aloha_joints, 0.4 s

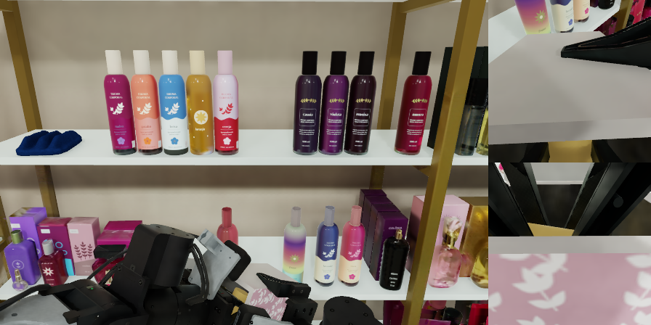R joints 33 72 20 51 -5 -63, 308 -30 111, 79 62 -3, 30 -35 89, 84. L joints -37 69 48 -10 7 7, 292 2 123, 61 -62 -50, -73 -68 -4, 25. Camera -124 -7 498, 95 -1 -32, -1 -100 0
[-0.647, 1.197, 0.845, -0.172, 0.130, 0.124, 0.26, 0.582, 1.261, 0.340, 0.896, -0.082, -1.096, 0.85]

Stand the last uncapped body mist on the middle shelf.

[-0.647, 1.198, 0.846, -0.137, 0.125, 0.121, 0.39, 0.582, 1.261, 0.340, 0.896, -0.082, -1.096, 0.71]
